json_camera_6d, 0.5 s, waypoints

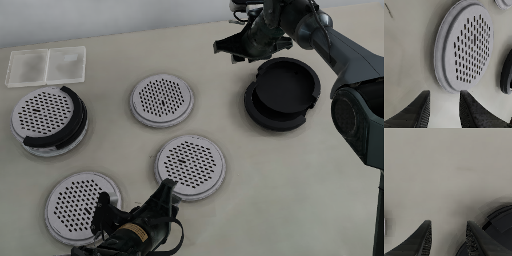R 114 -159 804, -18 17 97, 98 -9 20, 34. L -40 147 666, 36 -18 92, 35 -88 -31, 29. Camera 709, 0 -51 -86
{"right": {"position": [0.114, -0.159, 0.804], "rotation": [-0.123, -0.982, 0.144, 0.975, -0.092, 0.201], "gripper": 0.034}, "left": {"position": [-0.040, 0.147, 0.666], "rotation": [-0.865, -0.432, 0.255, 0.350, -0.884, -0.310], "gripper": 0.029}}

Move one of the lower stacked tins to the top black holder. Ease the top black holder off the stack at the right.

{"right": {"position": [0.189, -0.156, 0.804], "rotation": [-0.163, -0.971, 0.177, 0.975, -0.131, 0.178], "gripper": 0.035}, "left": {"position": [-0.042, 0.141, 0.677], "rotation": [-0.883, -0.402, 0.241, 0.330, -0.898, -0.291], "gripper": 0.028}}
